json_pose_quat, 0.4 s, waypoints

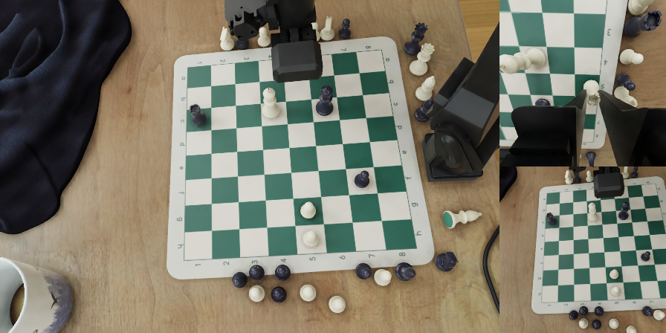R 204 -170 45, 0 0 -100, 3 -100 0, 12. Camera 221 204 563, 9 -35 -93, -99 1 -10
{"arm": {"position": [0.204, -0.170, 0.045], "rotation": [0.002, -1.000, -0.015, 0.001], "gripper": 0.012}}

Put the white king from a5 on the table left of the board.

{"arm": {"position": [0.203, -0.169, 0.070], "rotation": [0.002, -1.000, -0.013, 0.005], "gripper": 0.000}}
